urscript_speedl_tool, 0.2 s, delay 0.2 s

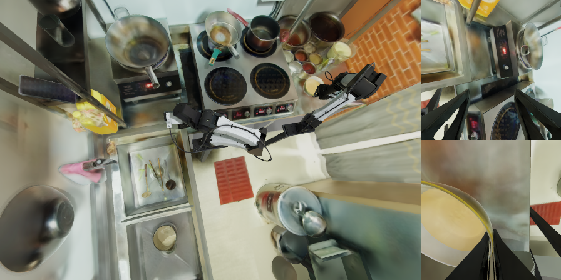R 864 978 588, 1 98 21, -3 21 -98, 7. L -90 757 317, -52 70 49, -5 -60 80, 74. Camera 1288, 9 97 23, 100 -9 0

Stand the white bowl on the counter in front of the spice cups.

speedl(in_tool([0.000, 0.000, 0.000, 0.00, 0.00, 0.00]), a=5) # right
rq_move(255) # right
speedl(in_tool([-0.076, 0.088, 0.039, -0.23, -0.34, 0.27]), a=5) # left
rq_move(61) # left
